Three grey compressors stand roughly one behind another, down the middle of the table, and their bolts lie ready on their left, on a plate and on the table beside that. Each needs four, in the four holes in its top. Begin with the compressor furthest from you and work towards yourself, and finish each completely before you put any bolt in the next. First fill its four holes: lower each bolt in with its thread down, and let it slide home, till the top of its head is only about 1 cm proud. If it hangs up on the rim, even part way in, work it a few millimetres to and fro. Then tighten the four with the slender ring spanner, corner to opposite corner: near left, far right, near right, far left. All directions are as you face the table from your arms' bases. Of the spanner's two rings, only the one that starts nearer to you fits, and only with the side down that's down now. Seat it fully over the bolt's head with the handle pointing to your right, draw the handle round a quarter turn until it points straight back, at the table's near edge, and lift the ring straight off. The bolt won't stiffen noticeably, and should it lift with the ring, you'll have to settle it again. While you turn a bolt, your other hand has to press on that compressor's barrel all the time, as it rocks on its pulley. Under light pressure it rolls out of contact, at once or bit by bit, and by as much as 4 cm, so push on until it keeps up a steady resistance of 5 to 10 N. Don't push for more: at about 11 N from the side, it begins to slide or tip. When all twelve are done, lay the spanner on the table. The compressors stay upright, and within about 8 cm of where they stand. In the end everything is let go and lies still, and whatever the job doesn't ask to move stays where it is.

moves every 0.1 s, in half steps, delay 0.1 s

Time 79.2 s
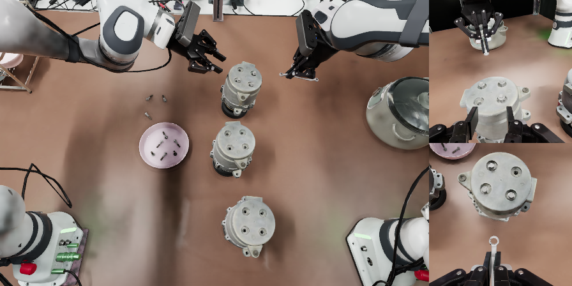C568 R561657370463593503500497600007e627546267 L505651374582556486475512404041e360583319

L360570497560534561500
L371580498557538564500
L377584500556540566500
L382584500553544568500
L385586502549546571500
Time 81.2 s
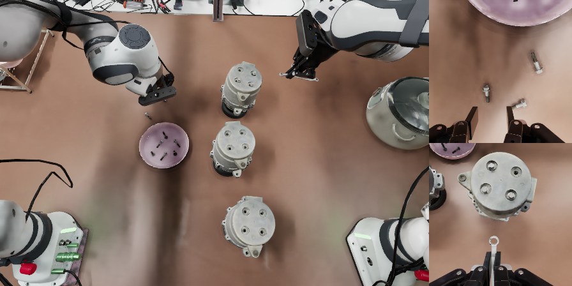C568 R561657370463593503500497600007e627546267 L448697379494598521407502465041e380563303

L516540489495504504500
L513540489495504504500
L513540489495504504500
L513538489495504504500
L514538488495504504500
L514538488495504504500
L513538487495504504500
L513538487495504504500
L513538487495504504500
L513538487495504504500
L513538487495504504500
L513536487495502504500
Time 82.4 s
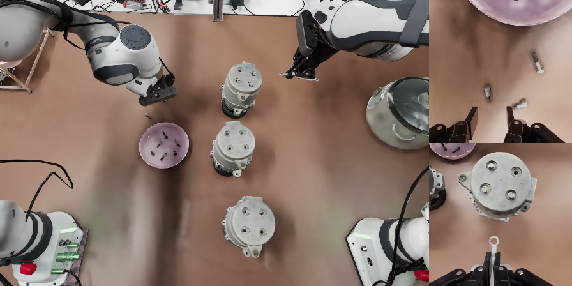C568 R561657370463593503500497600007e627546267 L448698378494598521406502465041e380563303

L512530491
L509518496
L504508500
hold
hold
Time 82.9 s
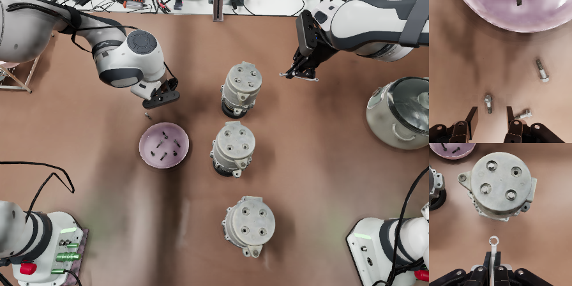C568 R561657370463593503500497600007e627546267 L450702377493598519406500466041e381566306

hold
L500502496
L500502496
L502502497
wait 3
L505504499500498500486
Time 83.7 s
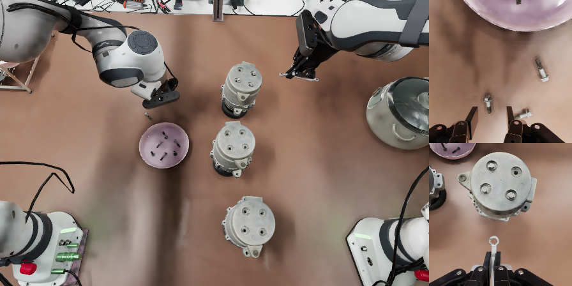C568 R561657370463593503500497600007e627546267 L450702377492598519406499466041e381566306

L508510498500498500486
L514526499500494500489
L516540500500490500500
L513544501500492500500
L508540502
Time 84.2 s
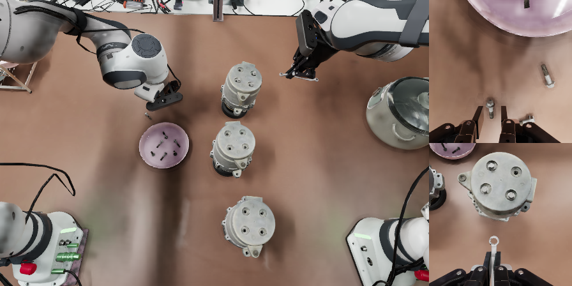C568 R561657370463593503500497600007e627546267 L452705377492598519407499463027e382568308

L502530504
L500518507
L499510509
L500504507
L499502506
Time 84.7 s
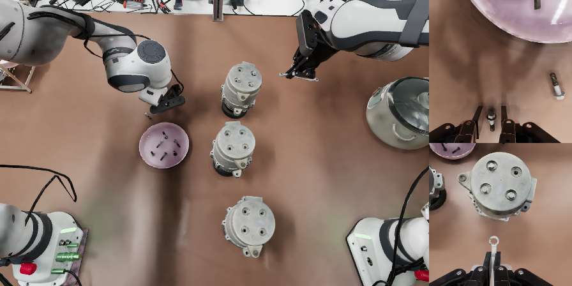C568 R561657370463593503500497600007e627546267 L452709377491598518408499461027e383571311

L500502504
hold
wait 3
L499502502501500498473
L502500501499500497473
L502500501499500497476
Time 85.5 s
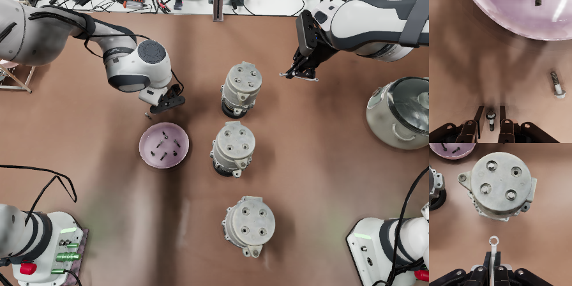C568 R561657370463593503500497600007e627546267 L452710377491598519408498461019e384571311

L502498501499500497485
L503498499499500497487
L503500499499500497487
L503500499499500497487
hold
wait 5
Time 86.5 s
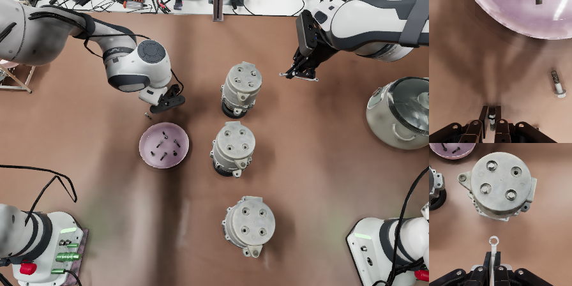C568 R561657370463593503500497600007e627546267 L452710377491598519408499461013e384571311

hold
hold
hold
hold
hold
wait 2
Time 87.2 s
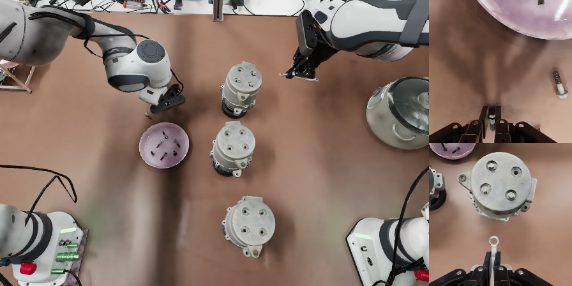C568 R561657370463593503500497600007e627546267 L452710377492598519408500461013e384571311

L499490497
L501480498
L509450501497498494490
L517422503494498490490
L537382512487492479490
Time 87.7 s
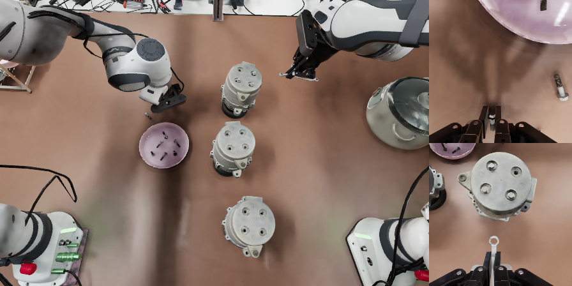C568 R561657370463593503500497600007e627546267 L454708377494598517409501459013e383571310

L550356518482486468490
L564350521471480462490
L569356520466478459490
L580372517458476457490
L591384514453476454490
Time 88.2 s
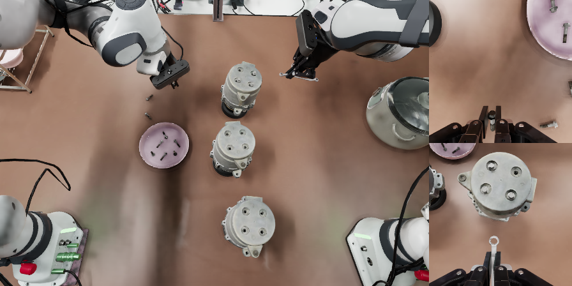C568 R561657370463593503500497600007e627546267 L467684380517598503417516446013e375567308

L604396512445476451490
L610404514440478448490
L616408515437478449490
L620408517435480448490
L625408516433480452490
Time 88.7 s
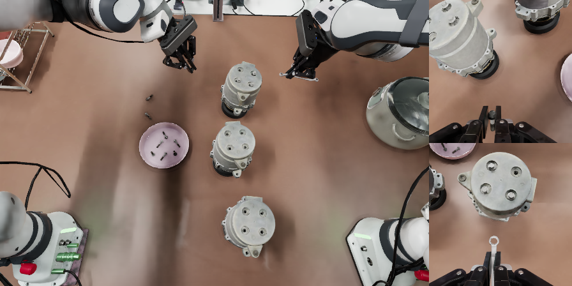C568 R561657370463593503500497600007e627546267 L485665382547586479434519427013e372575315

L632408513430482454490
L643414505431484459490
L652418499432486462490
L643442489441490470490
L629462486450494475490
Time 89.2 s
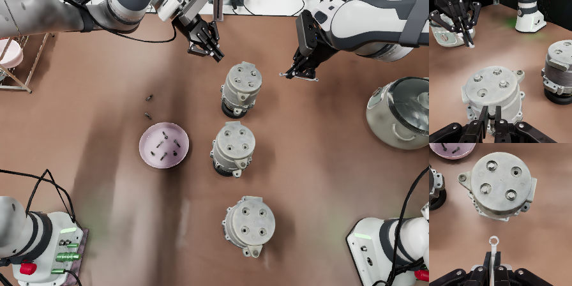C568 R561657370463593503500497600007e627546267 L510651381571557458446505416013e377592325

L590488488462496482490
L559502495472498488490
L526504504481498493490
L508500510488498497490
L498492511491500499490
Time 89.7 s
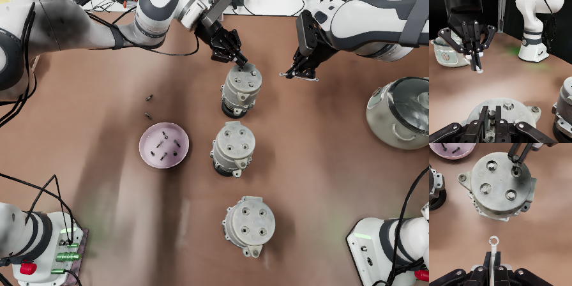C568 R561657370463593503500497600007e627546267 L526653377576542451448495415013e388605328

L497486510494500499490
L498484508
L498482503
L498482503
L498482503
L498484503
L497484505
L497484505
L498486503
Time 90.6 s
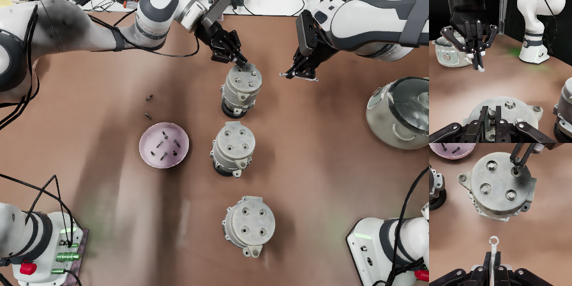C568 R561657370463593503500497600007e627546267 L526653378577540451449494414013e388607328

L498488503
L499488502
L499488502
L499488502
L499488502
L498492503
L499496502
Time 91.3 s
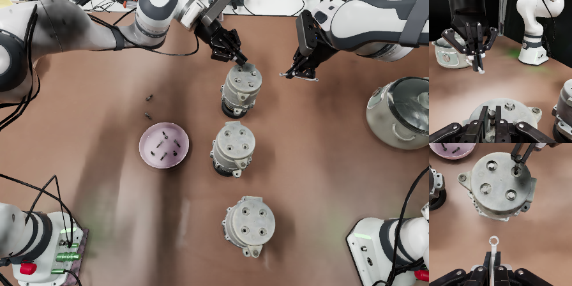C568 R561657370463593503500497600007e627546267 L525652378577540450448493415013e388607328

L499500502
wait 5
L499502502
L500504504
L498510503
L499516502
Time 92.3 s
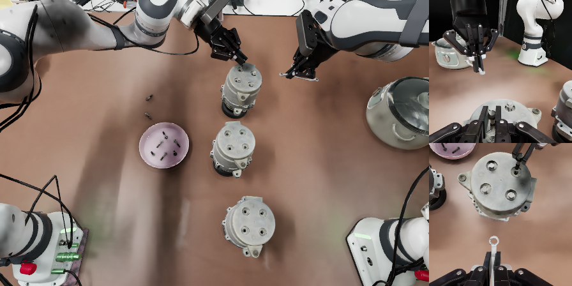C568 R561657370463593503500497600007e627546267 L525651379577539450448493415013e389607328

L497518501
L497520501
L497518501
L496518502
L496518502
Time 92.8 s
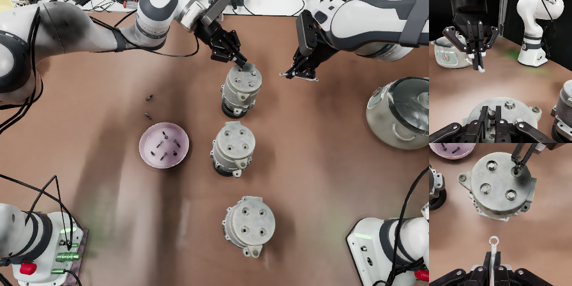C568 R561657370463593503500497600007e627546267 L525653378577538449448491415013e389609329

L496520502
L495524504
L494526503505500503490
L494528503506500501490
L494526503508500502490
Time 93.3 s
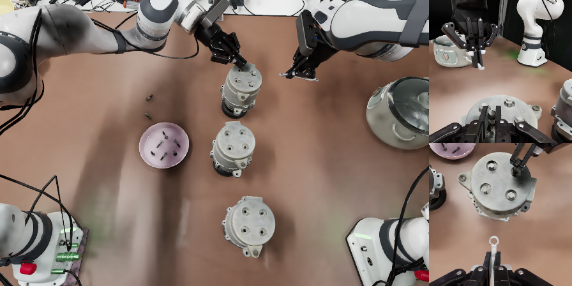C568 R561657370463593503500497600007e627546267 L525655378577538449448490415013e389610329

L494526503508500502490
L494528503508500502490
L494528503508500502490
L494528503508500502490
L494526503508500502490
L494526503508500502490
L494526503508500502490
L494526503508500502490
L494526503508500502490
L494526503505500503490
L494526503505500503490
L492514509505500503490
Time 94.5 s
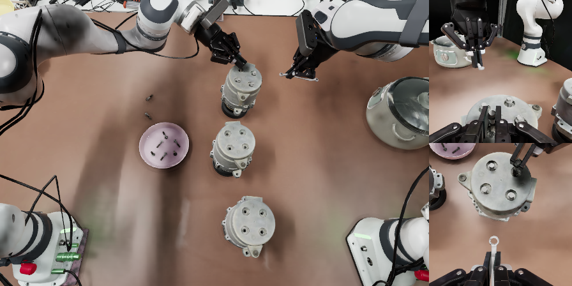C568 R561657370463593503500497600007e627546267 L525655378577538449448491415013e389610329

L491504516505500503490
L487504513505500503490
L488500509
L496496507
L501496510
L499498506
L496500502
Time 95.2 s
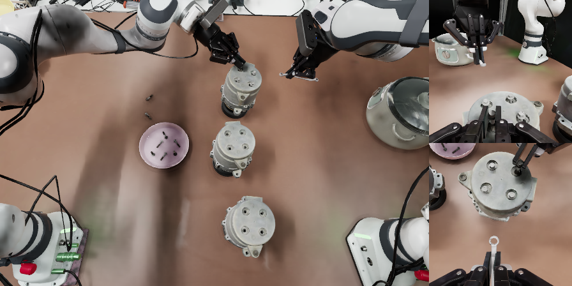C568 R561657370463593503500497600007e627546267 L525656379577539450449491415013e389610329

L498504496
L499508495
L499512495
L498512496
L499508497
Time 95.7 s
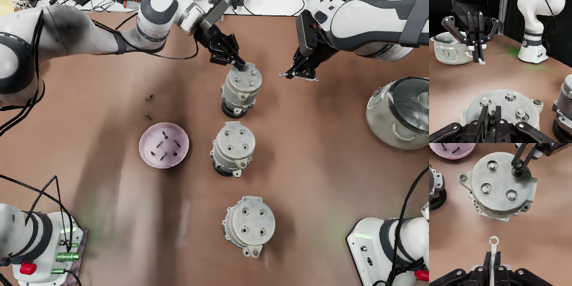C568 R561657370463593503500497600007e627546267 L525658379577539449448491415013e389610329

L498504499
hold
hold
hold
hold
hold
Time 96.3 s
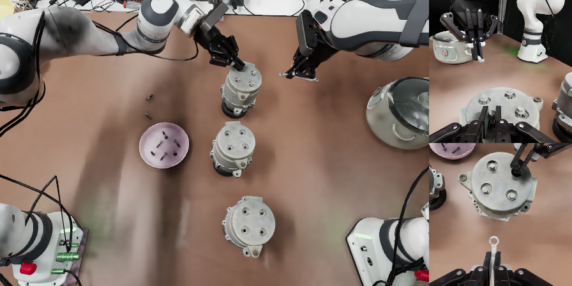C568 R561657370463593503500497600007e627546267 L524659379577539449448491415013e389611329

hold
L500496500
L499496497
L499494497
L498494499
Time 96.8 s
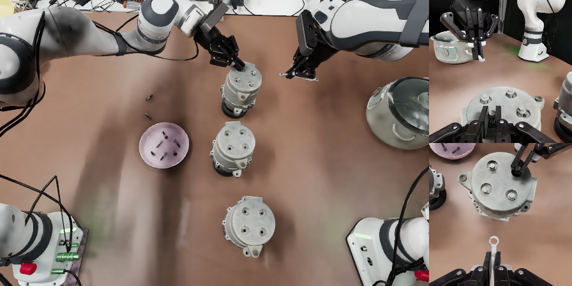C568 R561657370463593503500497600007e627546267 L525659379577539450448492415013e389611329

L498494499
L498494499
L498494499
L498494499
L498494499
L498496499
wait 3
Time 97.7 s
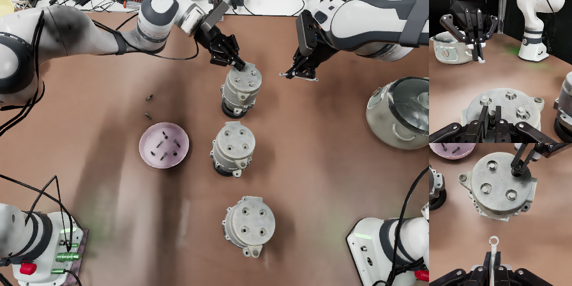C568 R561657370463593503500497600007e627546267 L525658379577540450448493415013e389610329

hold
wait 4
L500500500500498500514
L500500500500498500514
L498500499500500500514
L499498497500500500506
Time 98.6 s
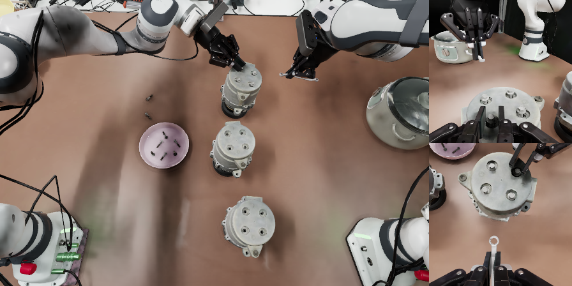C568 R561657370463593503500497600007e627546267 L524659379577540450448493415024e388610329

hold
hold
hold
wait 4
L496492502
L491486507
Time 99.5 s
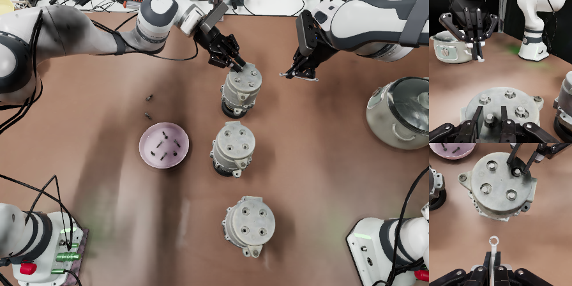C568 R561657370463593503500497600007e627546267 L524659379577540450448493415027e388609329

L479470516498498499500
L467456520498496499500
L433448530497488494500
L404446536497480489500
R491498499 L389494518497472485500
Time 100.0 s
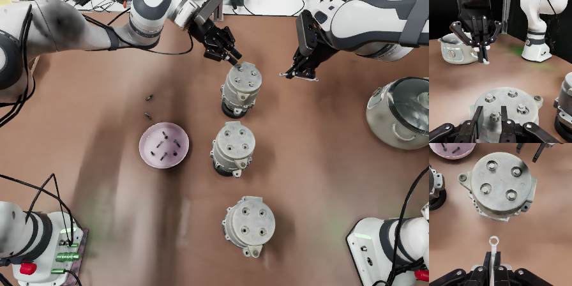C568 R561657370463593503500497600007e627546267 L519653384579540454452494412027e382607329

R484496500 L386544493498468483500
R460490497499498495493 L415594455499466481500
R441484498498498492493 L446620426501466479500
R403480496495498481493 L493604417501474479500
R374478493492496470493 L529576424501480479500
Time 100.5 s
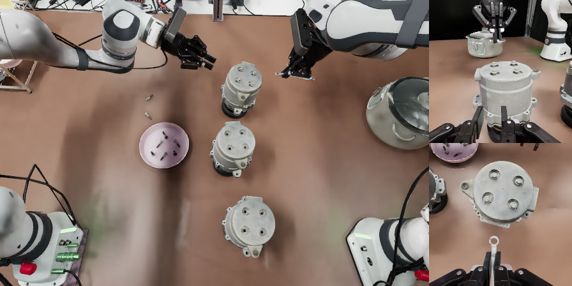C568 R555655369464593503498496600007e625546268 L500667384590534473472497404027e358604327

R371484498490498469493 L548536450501486479500
R380490503492498470493 L556506475501490482500
R412500511494500478493 L548486493502494485500
R441506517495502481493 L541480505503496488500
R467508517496504486493 L535478511502498489500
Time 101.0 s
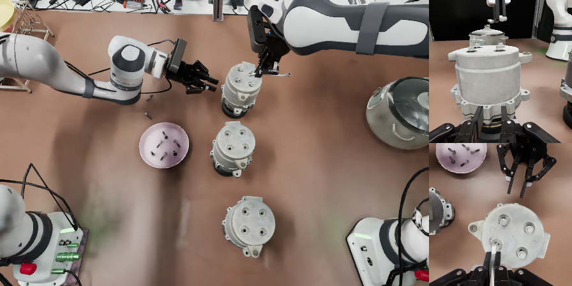C568 R533651366477597498493500600007e617550273 L504678374593530480479498402027e353613328

R479506516497504489493 L532478512501498491500
R488504512499504490493 L530478513501498491500
R493502508499504490493 L529480515501498491500
R497502505500504493493 L527480513501498491500
R498502503500504493493 L526480515501498491500
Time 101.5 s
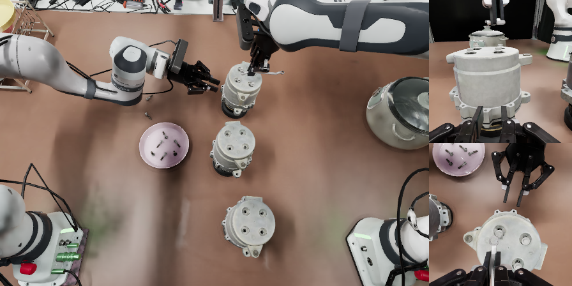C568 R529651367480598497494502600007e613552277 L505678373593529480479499402027e354613328

R501504503500504493493 L526480515501498491500
R503504502500504493493 L526480515501498491500
R503504502500504493493 L526480515501498491500
R503504502500504493493 L526480515501498491500
R503504502500504493493 L522484513500498493500
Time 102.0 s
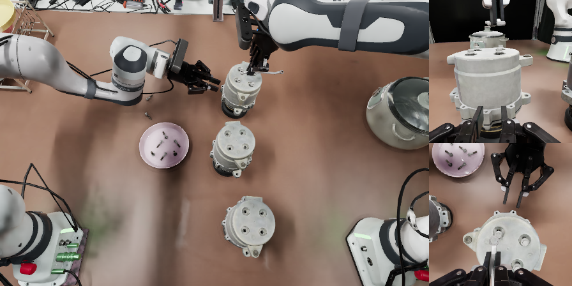C568 R529651367480598497494502600007e613552277 L506677374594529480479499402027e354614328

R503504502500502493493 L517490510
R503504502500502493493 L509496508
R502504501500502496493 L503498506
R502504501 L500498504
R502504501 L500498504
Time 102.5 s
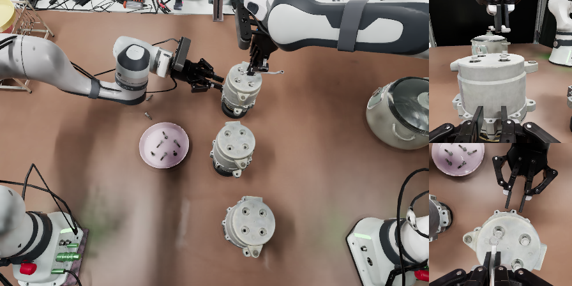C568 R529651367481598497494502600007e612552277 L509676375594526480480499402027e355615329

R502504501
R502504501
hold
hold
hold
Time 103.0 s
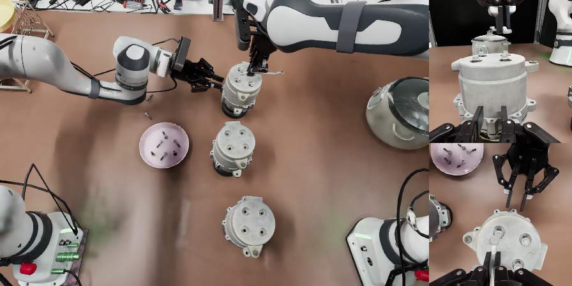C568 R529652367482598497495502600007e612553278 L509676375595526481480499402027e355615329

R502498504
R502498504
hold
hold
hold
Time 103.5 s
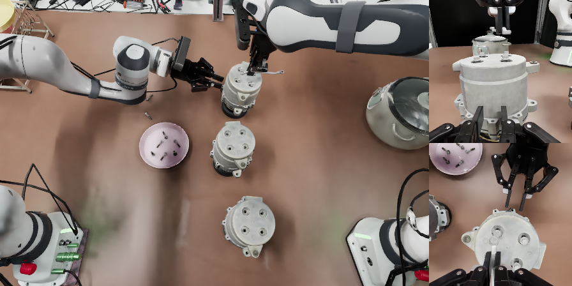C568 R529652368482598497495502600007e612553278 L509676375595526481480499402027e356615329

L501498498
L506498497
L511498497
L513500498
L513500501
L512502500
L509502501
L507502500
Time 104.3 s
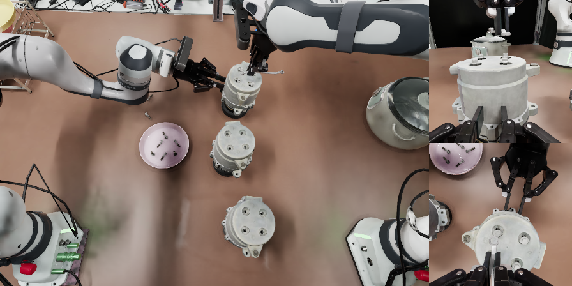C568 R529652368482598497495502600007e612553278 L511675375595526480480499402027e357615329

L507500500
L507500500
L507498500
L510498499
L511498497
L514498496
L514498496
L515498495
L515500495
L516500493
L515500495
L516500493
L517500494
L517500494
L517500494
L517500494
L517500494
L516500493
L516500493
L516500493
L516500493
L516500493
R498508499 L515500495
R497514501 L515500495
R496524502503500502493 L515500495
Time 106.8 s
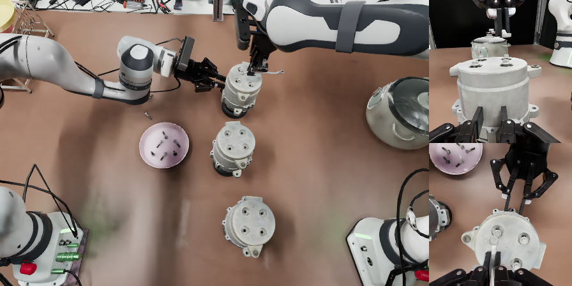C568 R529652368482598497495502600007e612553278 L512675375595526480480500402027e358616330

R496530502 L515500495
R496528502504500505493 L515500495
R496524502506500506493 L515500495
R497518501506500506493 L515500495
R498512499504500505493 L515500495
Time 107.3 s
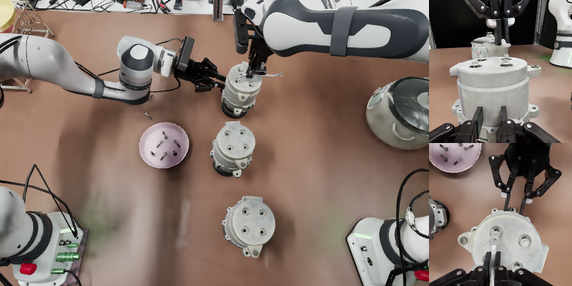C568 R529655368483598497495502600007e611554279 L512675375595526480480500402027e358616330

R498508499504500505493 L515500495
R497506498504500505493 L515500495
R497506498504500505493 L515500495
R498506499504500505493 L515498495
R498506499504500505493 L515500495
R498506499 L515500495
R498506499 L515500495
R498506499 L515500495
R500504496 L515500495
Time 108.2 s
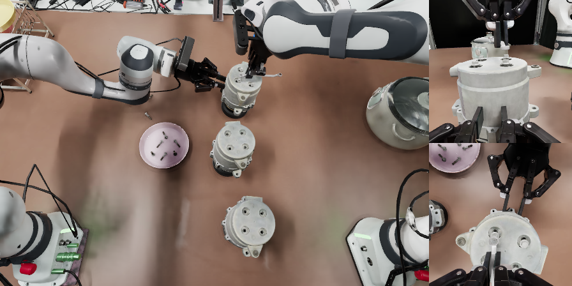C568 R529656369482598499495501600007e611554279 L512675375595526480480500402027e358616330

R500502493 L515500495
R500496493 L515500495
R500494493 L515500495
R500492496 L515500495
R500492496 L515500495
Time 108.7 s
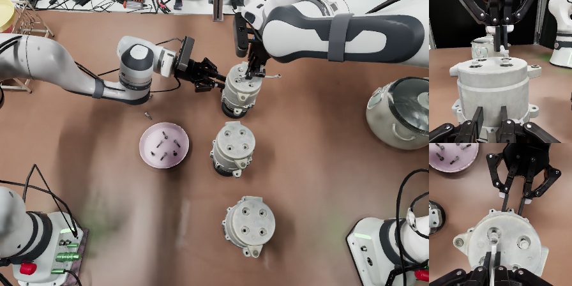C568 R528658369481598500495500600007e611554279 L512675375595526480480500402027e358616330

R501492494 L515500495
R501492494 L515500495
R501492494 L515500495
R501492494 L515500495
R501492494 L515500495
R501492494 L515500495
R500494496 L515500495
R501496498 L515500495
L515500495
L515500495
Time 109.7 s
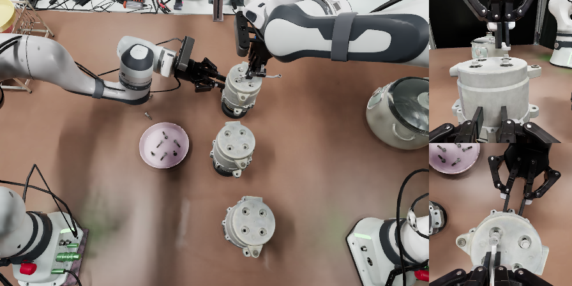C568 R529656368480598500495499600007e611553278 L512675375595526480480500402027e358616330

L515500495
L515500495
R497510501 L515500495
R496514502 L515500495
R495520504 L515500495
R492522505 L515500495
R490526506 L515500495
R489526507 L515500495
